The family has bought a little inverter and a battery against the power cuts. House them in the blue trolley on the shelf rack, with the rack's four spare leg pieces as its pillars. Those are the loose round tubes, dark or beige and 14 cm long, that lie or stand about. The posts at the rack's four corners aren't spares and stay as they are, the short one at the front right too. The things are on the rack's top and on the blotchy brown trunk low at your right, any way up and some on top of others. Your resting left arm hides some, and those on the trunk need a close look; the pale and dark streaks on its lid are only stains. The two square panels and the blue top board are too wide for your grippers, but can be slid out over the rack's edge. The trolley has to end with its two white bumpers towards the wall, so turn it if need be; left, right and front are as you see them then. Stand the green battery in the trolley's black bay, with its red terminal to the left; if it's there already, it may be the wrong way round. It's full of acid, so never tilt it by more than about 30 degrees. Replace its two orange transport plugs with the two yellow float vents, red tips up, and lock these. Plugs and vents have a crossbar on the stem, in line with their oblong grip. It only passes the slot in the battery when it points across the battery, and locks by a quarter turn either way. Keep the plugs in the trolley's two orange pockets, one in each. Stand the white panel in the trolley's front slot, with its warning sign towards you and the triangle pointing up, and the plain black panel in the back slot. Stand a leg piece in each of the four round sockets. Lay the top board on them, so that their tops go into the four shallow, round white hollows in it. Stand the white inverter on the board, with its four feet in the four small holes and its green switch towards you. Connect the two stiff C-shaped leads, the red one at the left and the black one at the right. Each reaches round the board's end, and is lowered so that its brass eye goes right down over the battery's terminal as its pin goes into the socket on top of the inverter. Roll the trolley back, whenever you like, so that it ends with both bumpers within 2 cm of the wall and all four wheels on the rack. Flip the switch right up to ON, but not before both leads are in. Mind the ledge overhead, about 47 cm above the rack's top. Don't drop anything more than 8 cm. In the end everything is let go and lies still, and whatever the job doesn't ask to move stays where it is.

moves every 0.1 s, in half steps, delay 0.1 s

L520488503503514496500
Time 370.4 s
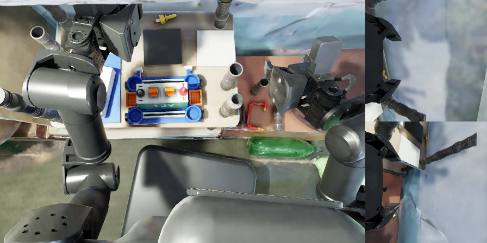C582 R573658322488558581599501514105e595654209 L465626354519527595598499481105e446653237

L539478509506530491500
L543472507506534489500
L542474505506534491500e453482516
L549472488503536492500e451480514
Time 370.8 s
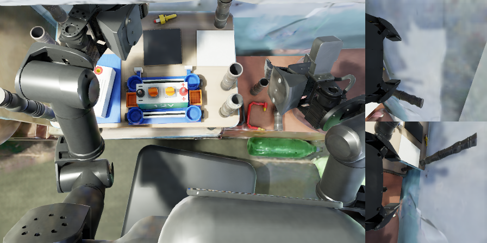C582 R573658322488558581599501514105e595654209 L475621354543520588590494458105e442651238

L551478476501534494500
L548486441494524499500
L541496414489514504500
L522506396486504512500e495506481
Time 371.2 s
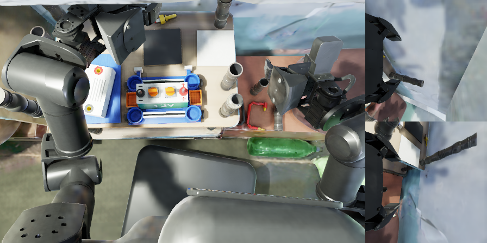C582 R573658322488558581599501514105e595654209 L484619343558524578581491443105e437649239

L504520391483498517500e500506486
L491518423487498516500
L491508458492498509500
L482514475490498509500
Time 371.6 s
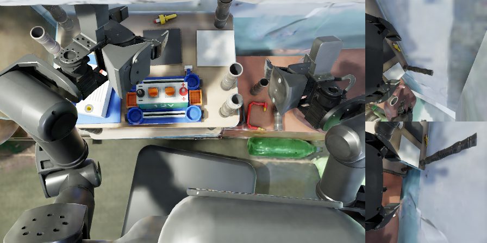C582 R573658322488558581599501514105e595654209 L485623327554537575583493444105e433649237

L484516475490500509500e441474498
L484516475490500511500
L486518473490498509500
L482520473490500511500e454476494
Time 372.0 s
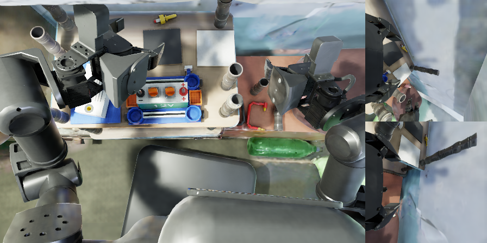C582 R573658322488558581599501514105e595654209 L483626321552545573583494445105e423644237

L477526470488502512500e437466489
L475530469486502514500
L477530468484502513500
L464540460479502519500e412432479
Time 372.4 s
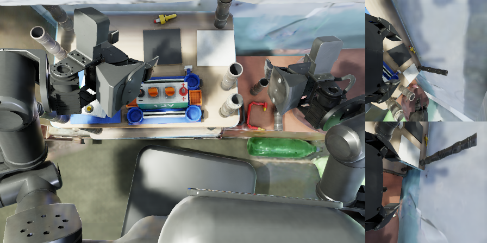C582 R573658322488558581599501514105e595654209 L478631314548557567583496444105e411636234

L449548451474500524500e397408471
L437552443471498526500
L433550440471496526500
L427540441471490526500e430390460
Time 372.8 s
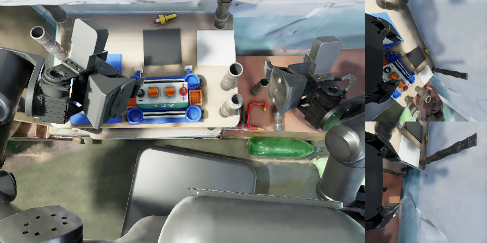C582 R573658322488558581599501514105e595654209 L466640303536576555583500445105e395620229

L423534438474486524500e437384455
L436524449481486519500
L452516459486488514500
L464508472490492511500
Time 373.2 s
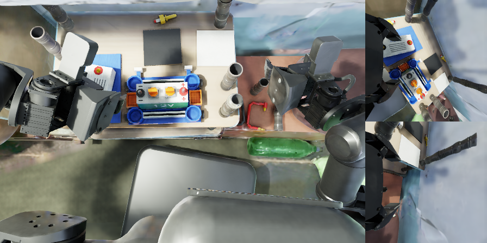C582 R573658322488558581599501514105e595654209 L453645293520587545588504453105e386604222

L471506479492494509500
L478504484495494507500
L484504487495496505500
L493502493
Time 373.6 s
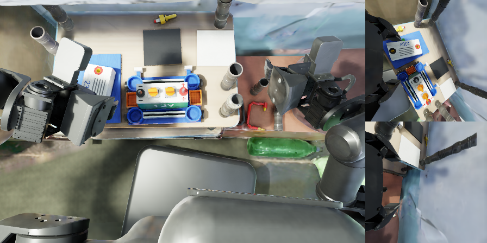C582 R573658322488558581599501514105e595654209 L449646289514590542590506456105e385601220

hold
hold
hold
R498512500510492489500 L500508514500506500500
R496526499519484481500 L501514529500514502500
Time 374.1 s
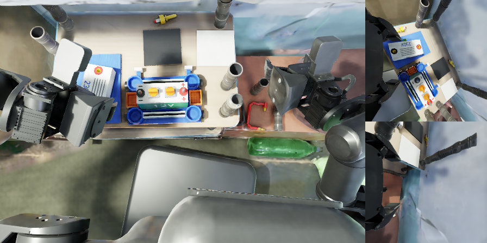C582 R574656323488554583599498515105e599652206 L449647290515590541589506455105e385600221

R494548489518478475500 L500518535499518504500
R490554486516478474500 L503518533499518504500
R492552488518478475500 L512526547497524504500e526544561
R490550488518478477500 L520532560495532503500e545564583
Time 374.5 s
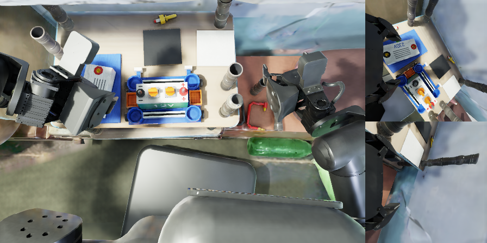C582 R573662323484541590594477527105e612645196 L449652297518591538581508442105e387601229

R492552488516480476500 L517526554495526503500
R493548491518480477500 L518516539495520503500
R493546491520480477460 L513512533497518504500e509476534
R495548491518480477460 L515514531497518504500
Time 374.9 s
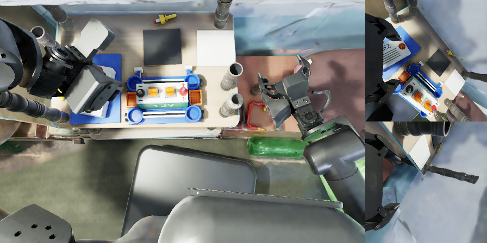C582 R572669322478529593584457534098e618640193 L452656307522592531570507429105e393606240

R495548493518480477460 L513516531497518506460
R497544495520480475460 L517516529495518505460
R498542498520480475467 L516514527497518506462
R498542498520480475479 L516514527497518504480e508470528
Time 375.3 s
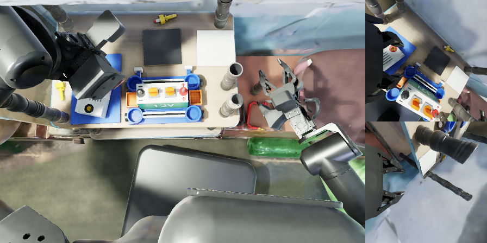C582 R570676321468519593570439537039e620639195 L454659313522594526561508421066e396603247

R500538500522480475492 L518520538495524507494e516462539
R500538500522482477500 L514528549494530513500
R500538502522482477500 L518528552493534515500
R498538502522480477500 L514528547493534515500
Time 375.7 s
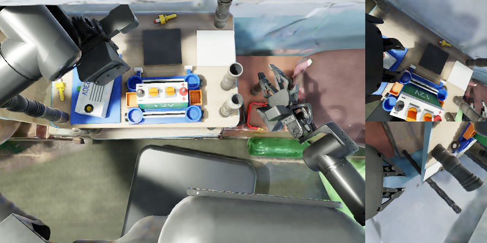C582 R569683320457510590553422534032e620639200 L458664322521596518542508410061e400597255

R498536502522480475500 L512526549493532515500
R499536504522482475500 L512524547491532517500
R497534504522482477500 L514520547491530517500
R497534504522482477500 L514518547491530517500
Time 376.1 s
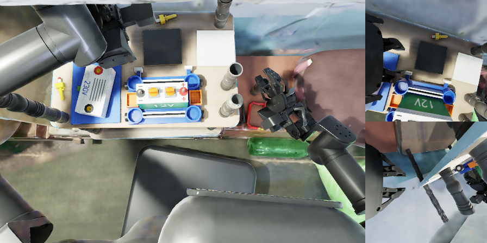C582 R568690320446503584534409525032e619640209 L462668331514599508519506402061e409593265

R497534504522482477500 L513514541491526517500
R497532504522480477500 L512510535491520515500
R497532504522480475500 L508506526494514511500
R497532506522482475500 L505504519497510508500
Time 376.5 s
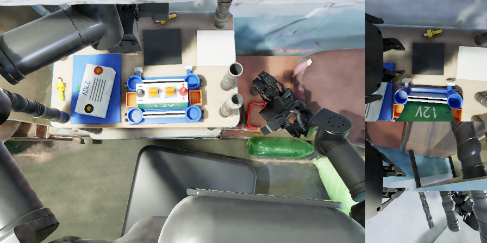C582 R568697319435500576515402513032e616641218 L465671338505600501503501400061e418590272

R495528505519484481500 L502502511499506504500
R495524503515486484500 L501500504
R497516504510490488500
R499512504508492489500
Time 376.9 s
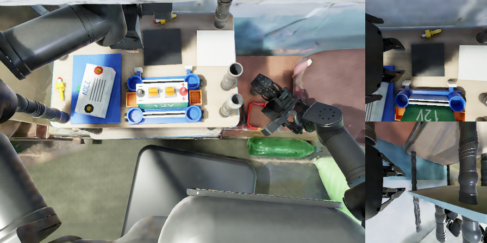C582 R567701319428500569503400502032e613640226 L465671339504600500501500400061e421590274

R498506502505496495500
hold
hold
hold
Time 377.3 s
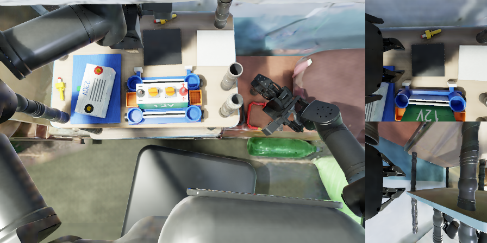C582 R567702320426500568500400500032e612640228 L465671339503600500501500400061e421591274

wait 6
L500520498
L500540498
L499548496
L498544498
L498534500
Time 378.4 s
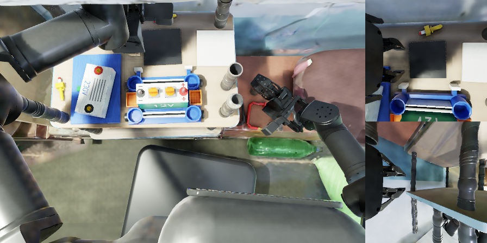C582 R567702320426500568500400500032e612640228 L465679339503600501501501400061e422593274

L498528500
L510516500
L525508498
L539502498
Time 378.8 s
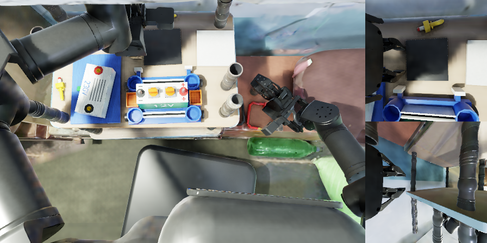C582 R567702320426500568500400500032e612640228 L467682339503600500500500400061e424596275

L545502497
L547502498
L547502496
L543502497
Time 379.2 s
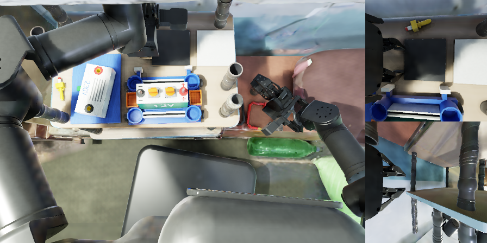C582 R567702320426500568500400500032e612640228 L477682338503600501500501400061e430596277

L539502498
L535502500
L531502499
L527502498
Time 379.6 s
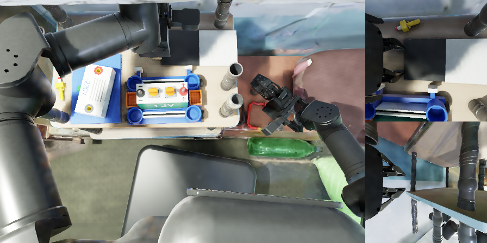C582 R567702320426500568500400500032e612640228 L484682338503600501500501400061e434597279

L514502498
L511502498
L512502498
L516502499
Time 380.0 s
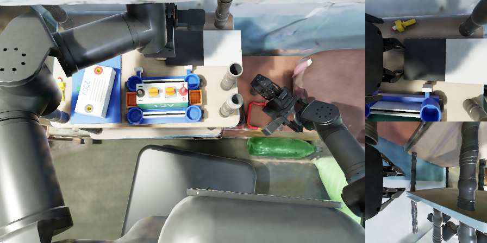C582 R567702320426500568500400500032e612640228 L487682338503600501500501400061e437597280

L516502499
L514502498
L512502498
L508502499
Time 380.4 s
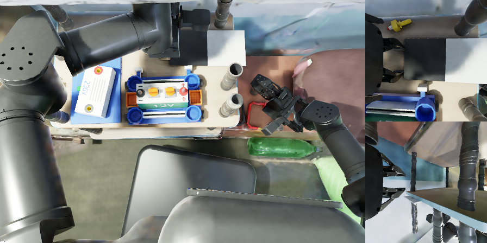C582 R567702320426500568500400500032e612640228 L490682338503600501500501400061e439598280

hold
hold
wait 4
R488472508500484500500
R477442514500468500500
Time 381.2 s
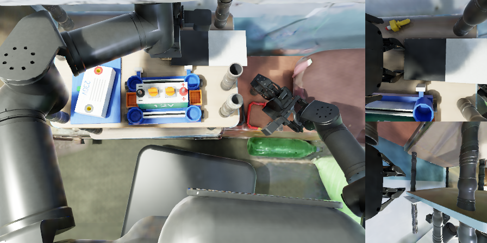C582 R565702319423500564501400501032e612639231 L490682338503600501501501400061e440598280

R477418529504462499500
R480418533504462499500
R484436526502470498500
R484450524502478498500
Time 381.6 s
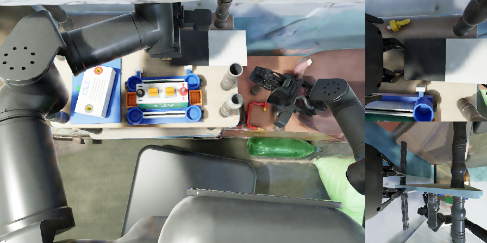C582 R560687323410499543501400500032e611632243 L490682338503600501501501400061e440598280

R487466514500482498500
R490472512500486498500
R494478511500490498500
R495484505500492498500
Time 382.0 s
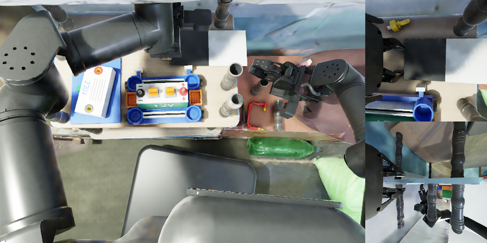C582 R558681325406499533501400500032e608627251 L490682338503600501501501400061e440598280

R497492504
hold
hold
hold
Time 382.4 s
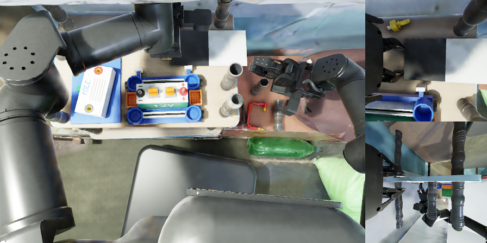C582 R558680325405500532500400500032e606626253 L490682338503600501501501400061e440598280

hold
R485502504
R472502508
R468500511
R476498508
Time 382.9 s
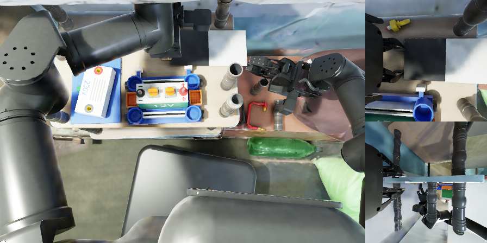C582 R554681326405501531500400500032e605626254 L490682338503600501501501400061e440598280

R483498507
R487498508
R483498507
R485498508
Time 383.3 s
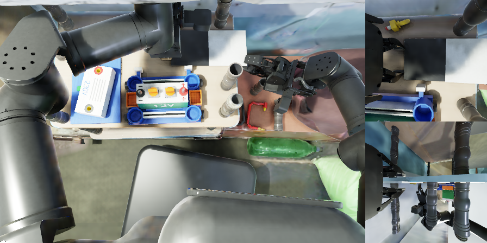C582 R551681327405501531500400500032e603627255 L490682338503600501501501400061e440598280

R487498508
R488498508
R495498505
R499496504
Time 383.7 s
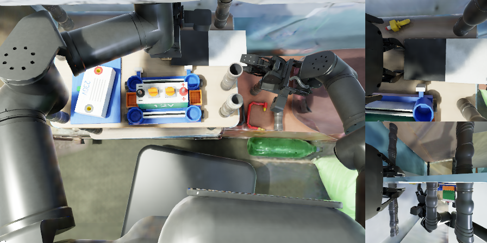C582 R548681328405500531500400500032e602627255 L490682338503600501501501400061e440598280

R502498502500502500469
R502498502500502502469
R502500500500500502480
hold
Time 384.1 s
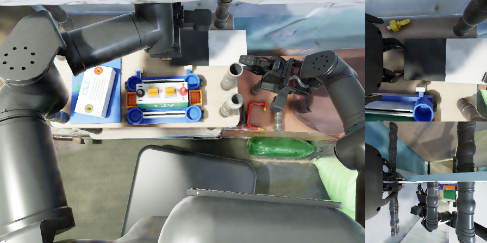C582 R549681328405500532501400500005e602627255 L490682338503600501501501400061e440598280

hold
hold
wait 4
R506482501
R510466500
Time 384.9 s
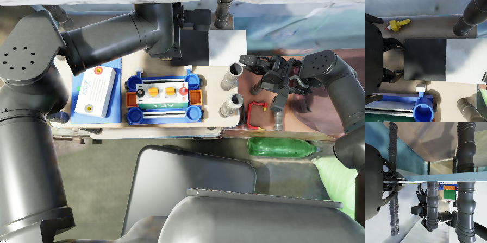C582 R549680328405501531500400501005e603627255 L490682338503600501501501400061e440598280

R520452501
R522450500
R514468500
R504486501
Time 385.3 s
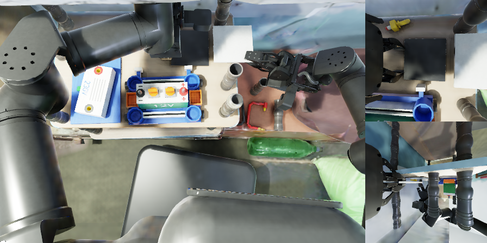C582 R552672328405500531500400500005e609625252 L490682338503600501501501400061e440598280

hold
hold
R500496500
hold
hold
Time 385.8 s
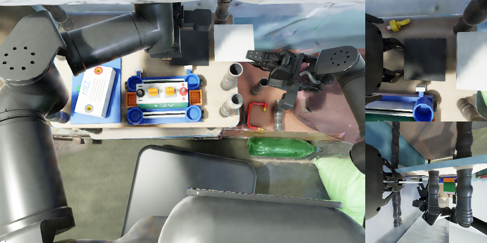C582 R552672328405500531500400500005e610625252 L490682338503600501501501400061e440598280

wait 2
L518500499
L536500500
L549500498
L545500499
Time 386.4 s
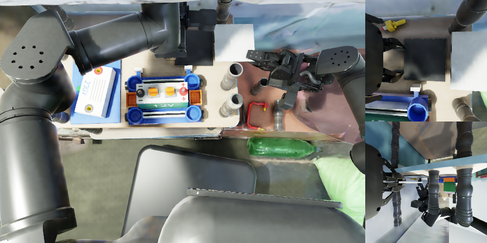C582 R552672328405500531500400500005e610625252 L496682338503600501501501400061e445598281

L545500499
L545500499
L545500499
L545500499
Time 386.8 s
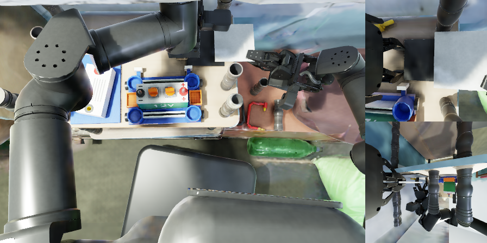C582 R552672328405500531500400500005e610625252 L505682338503600501501501400061e453599282

L545500497
L545500497
L543500499
L541500499
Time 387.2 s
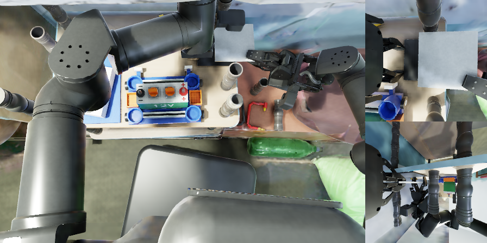C582 R552672328405500531500400500005e610625252 L514682338503600501501501400061e461600282

L537500498
L533500497
L502482498e498502500
L474466498e463494506
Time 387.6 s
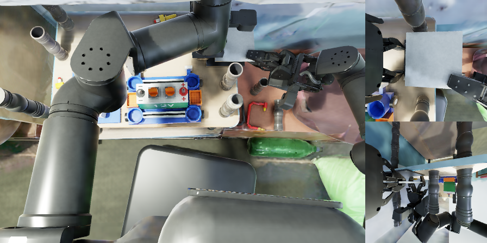C582 R552672328405500531500400500005e610625252 L520682337503600500500500400061e465599282

L461444506
L464428506
L483448507
L495476505
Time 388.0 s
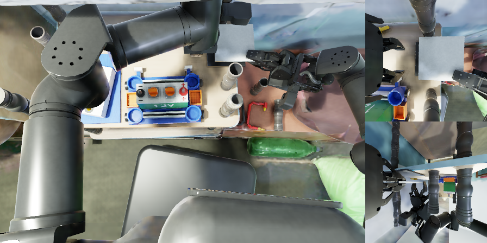C582 R552672328405500531500400500005e610625252 L513672338503600500501500400061e459596283

L500492502
L499494504
L497494504
L497494504
L499494504
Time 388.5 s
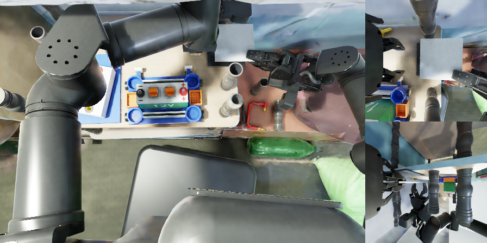C582 R552672328405500531500400500005e610625252 L513671337503600500500500400061e458595283

L497496504
hold
hold
hold
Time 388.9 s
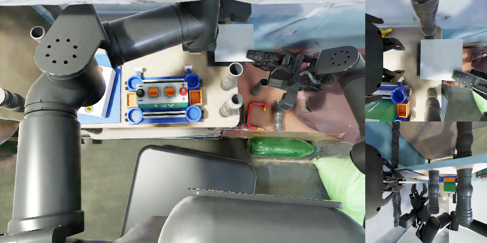C582 R552672328405500531500400500005e610625252 L513671338503600500501500400061e458596283

hold
Le499530494
Le500558488
L505508493e503572482
L506506491e508576477
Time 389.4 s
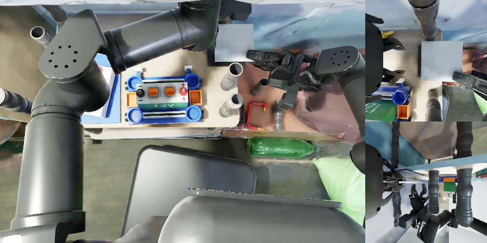C582 R552672328405500531500400500005e610625252 L512670340501600503500503400061e458602281

L509506485493498495500e509558481
L506512477489496494500
L502508478488496496500
L498506486494496499500
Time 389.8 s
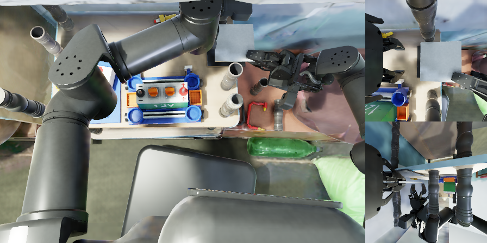C582 R552672328405500531500400500005e610625252 L513671339503600502500502400061e458608280

L499504492
hold
hold
hold
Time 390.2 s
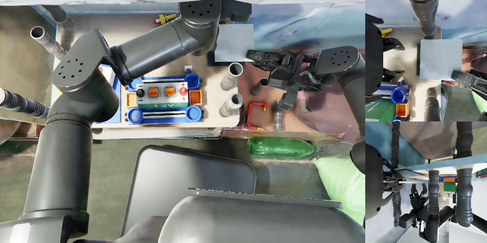C582 R552672328405500531500400500005e610625252 L513671338503600500501500400061e458610279

hold
L511478498509514497500
L523458494517528495500
L524450490519536493500
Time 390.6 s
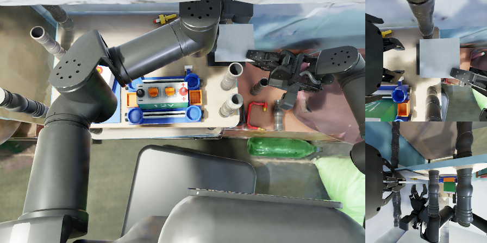C582 R552672328405500531500400500005e610625252 L515667337505600505492505400061e455610279

L520454487517538495500
L511460484516536499500e453474504
L510462479516538501500e455470505
L504466474514540502500
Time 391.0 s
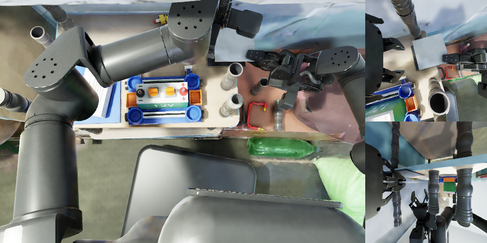C582 R552672328405500531500400500005e610625252 L518659333510598514466517407061e447607279

L501472472512538504500
L497478471511538506500
L495478471509538506500
L491482468509538506500
